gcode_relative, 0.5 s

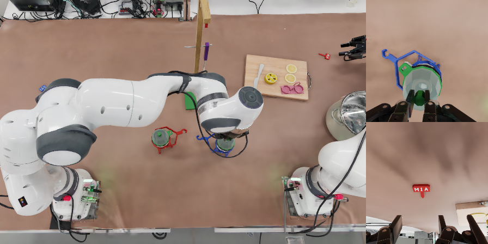R 683 -823 80, 32 72 -62, -91 41 0, 56. L 165 -154 178, -1 0 -100, 7 -100 0, 16. Camera -92 24 1045, 36 1 -93, 0 -100 -1

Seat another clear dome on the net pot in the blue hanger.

T2 G91 G1 X0.1 Y-0.1 Z-0.9 A0.0 B0.0 C0.0 S0.0
